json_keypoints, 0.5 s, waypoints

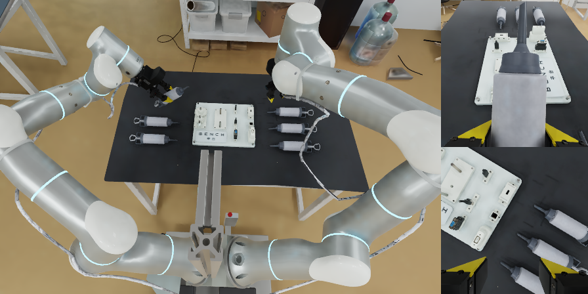R 602 -206 246, 0 0 -100, 50 -87 0, 49. L 652 253 163, -4 -65 -76, -100 6 0, 43. Camera -95 20 1034, 49 0 -87, 4 -100 3
{"right": {"points": [602.2, -206.3, 366.2, 584.9, -176.5, 246.2, 619.4, -236.1, 246.1]}, "left": {"points": [657.0, 330.1, 254.5, 620.7, 254.4, 163.1, 684.0, 250.6, 163.1]}}

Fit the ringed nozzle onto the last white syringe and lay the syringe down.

{"right": {"points": [601.5, -260.8, 331.7, 583.9, -230.3, 211.8, 619.2, -290.6, 211.7]}, "left": {"points": [677.8, 343.8, 232.2, 652.1, 285.4, 127.7, 699.9, 284.1, 127.7]}}
